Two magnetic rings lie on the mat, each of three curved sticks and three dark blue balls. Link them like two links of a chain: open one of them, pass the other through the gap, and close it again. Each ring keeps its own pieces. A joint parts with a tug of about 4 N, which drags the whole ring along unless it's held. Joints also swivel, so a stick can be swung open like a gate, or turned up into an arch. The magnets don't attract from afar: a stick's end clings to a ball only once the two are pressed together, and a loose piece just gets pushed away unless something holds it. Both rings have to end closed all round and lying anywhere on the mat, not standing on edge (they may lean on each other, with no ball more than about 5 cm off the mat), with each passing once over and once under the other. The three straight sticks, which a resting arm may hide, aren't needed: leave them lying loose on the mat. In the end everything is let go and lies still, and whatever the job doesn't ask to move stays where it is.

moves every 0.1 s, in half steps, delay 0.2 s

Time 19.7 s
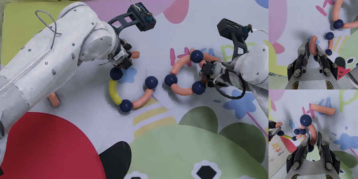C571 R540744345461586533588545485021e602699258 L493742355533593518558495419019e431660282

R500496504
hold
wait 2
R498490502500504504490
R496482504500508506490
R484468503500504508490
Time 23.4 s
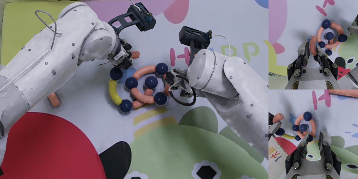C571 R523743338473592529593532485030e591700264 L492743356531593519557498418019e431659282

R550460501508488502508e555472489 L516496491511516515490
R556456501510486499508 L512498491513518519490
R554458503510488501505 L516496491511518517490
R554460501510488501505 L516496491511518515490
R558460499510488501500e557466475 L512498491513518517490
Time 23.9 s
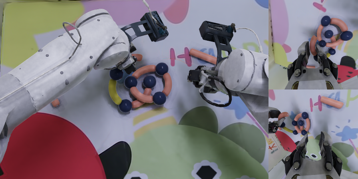C571 R536732338468589532594535498037e604695260 L495742354520595525543515411019e433657283

R554460501510488501500e555462479 L512500491511516517490
R548466503510490499500 L514498491509514514490
R538472502508492500500 L510498493509512512490
R532478500506494500500 L508500494507508510490
R526482499504494502500e529472488 L508500496504508508490
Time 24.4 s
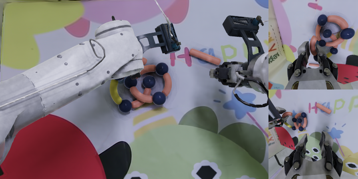C571 R547724338463586535593536511041e614689256 L497741353511594532529528408019e435654284

R520486499e527468490 L508500496504506506490
R522488503504498498500 L506500496502506506490
R514490501 L506500496502506504490
R512490499502496500500 L504500498502504504490
R508494500 L506500496509510512490
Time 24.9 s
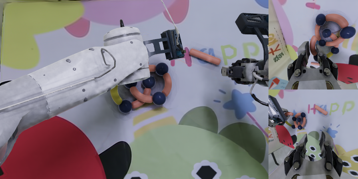C571 R551721338461585536592536515041e619684253 L498741352508594535523532408019e437654284

R506498502e512482497 L510500493513518517490
Re512482499 L513500489511516515490
R506500502 L508500494504508508490
L504500496
hold
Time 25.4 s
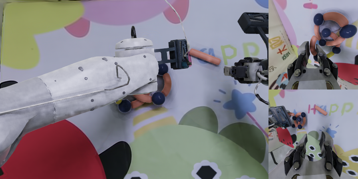C571 R552719338460584536592536517041e620682253 L499741351502591541511540409019e439652285

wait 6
L504502496507506512490
L506502494511512523490
L511504487512516529490
L507504490514516529490
L505504490514516529490
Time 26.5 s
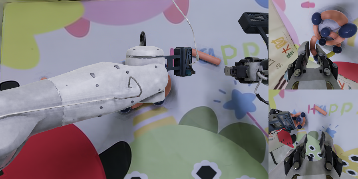C571 R553719338460585536592536517041e620682253 L500742350493588547498547412019e443652285

L505504490514516529490
L506504492514516527490
L504504492514516527490
L502504492514516529490
L503504490514516529490
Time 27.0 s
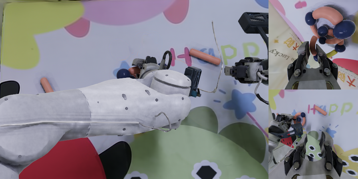C571 R553719338460585536592536517041e620682253 L501742348479578559473554420019e453652284

L504510496503508522490
L502514500491502515490e525524491
L500508506492498508490e512520493
L502508502
L504510498496500502490
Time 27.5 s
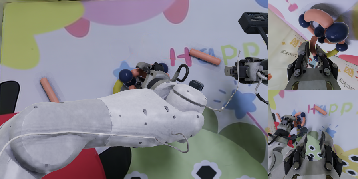C571 R553719338460585536592536517041e620682253 L501744347471573562459549423019e460655283

L504510496
L504512494
L504512494
L504514492
L503516490
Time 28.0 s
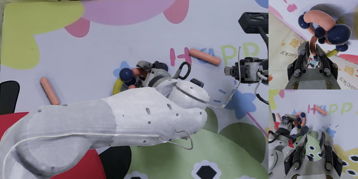C571 R553719338460585536592536517041e620682253 L502744348469573561458548423019e461656282

L500500500500500500490
L500500500
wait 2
L500500498502500498490
L498496498506500494490
L496498502499504480490
L494502508492510468490
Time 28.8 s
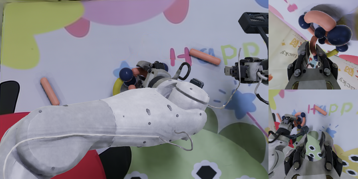C571 R553719338460585536592536517041e620682253 L502744348470572562459549423019e460656282

L491502513490512465490
L492502508490512465490
L490502507490512465490
L488502509490510465490e416502495
L486504507490510465490e421508491
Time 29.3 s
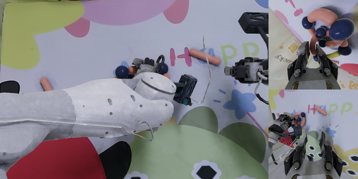C571 R553719338460585536592536517041e620682253 L501746350498581558465554423019e444652285

L486506505488510465490
L488504503493506478490
L488504503495504480490
L494506500492510470490
L486506503493506478490
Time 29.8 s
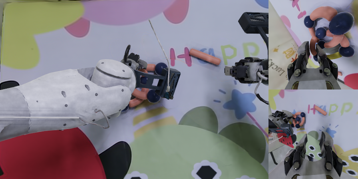C571 R553719338460585536592536517041e620682253 L498747351525583550473556421019e428652283

L484502507498498494490
hold
hold
hold
hold
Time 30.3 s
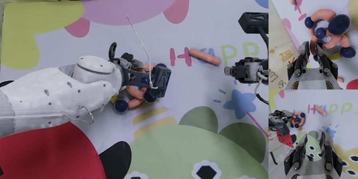C571 R553719338460585536592536517041e620682253 L497748351536581546476555420019e422653281

L498488498511500489490
L496480494521500479490
L491492490511500485490
L495502490
hold
hold
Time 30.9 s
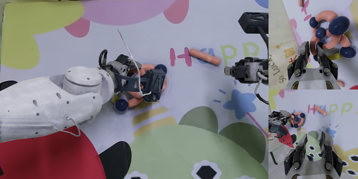C571 R553719338460585536592536517041e620682253 L496745351543573553482564426019e417654280

hold
hold
L500506502490500509490
L504514504481502517490
L511510509481502519490
L509510512481502519490
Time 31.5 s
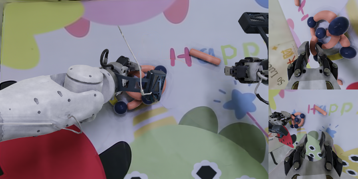C571 R553719338460585536592536517041e620682253 L496747350540578548479559422019e419654280

L505504512491500513514
L503498512500498504508
L500498504500500500506
hold
hold
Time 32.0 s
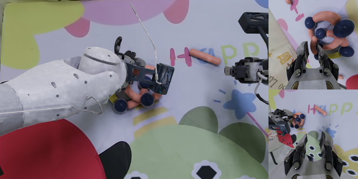C571 R553719338460585536592536517041e620682253 L497749351532586539473548417027e427653283

hold
L498492496
L496482492
L490452497500500500506
L488426505500500500506
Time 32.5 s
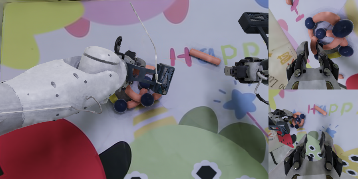C571 R553719338460585536592536517041e620682253 L497748351532586539473548417027e427652283

L498412534502500500516
L509414554502500500513e508476504
L508446540502498500509e510494503
L505480516
hold
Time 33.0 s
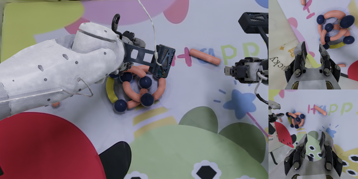C571 R553719338460585536592536517041e620682253 L497731356532586539473548417043e424645283

L500504498
hold
hold
hold
hold
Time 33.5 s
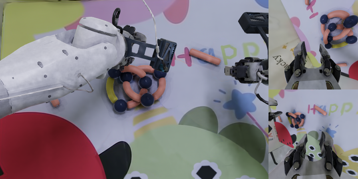C571 R553719338460585536592536517041e620682253 L497730357532586540473548417044e424644283

hold
hold
hold
hold
hold
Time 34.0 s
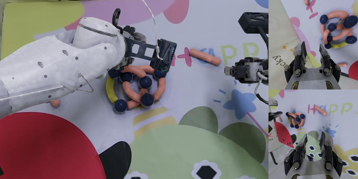C571 R553719338460585536592536517041e620682253 L497730357532586540473548417044e424645283

hold
hold
hold
hold
hold
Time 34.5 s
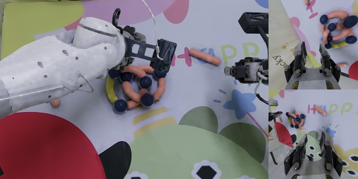C571 R553719338460585536592536517041e620682253 L497730357532586540473548417044e424645283

done
